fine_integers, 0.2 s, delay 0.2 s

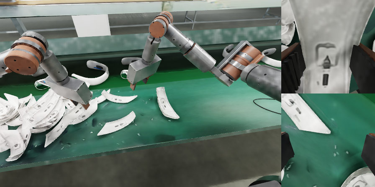R 655 -97 118, 23 19 -95, 53 -85 -4, 72. L 570 164 114, 15 -10 -98, -55 -84 0, 44. Base. Head -10 43. Camera 149 -15 532, 72 -13 -68, -18 -98 0
65513,-9707,11757,-28785,-8228,-4175,7200,56971,16362,11356,29511,-8818,2635,4392,0,0,0,-1792,7497

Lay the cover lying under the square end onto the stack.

67287,-3402,9902,-26678,-12053,-4078,7200,56979,16369,11352,29505,-8817,2627,4128,-15,-16,2,-1782,7487
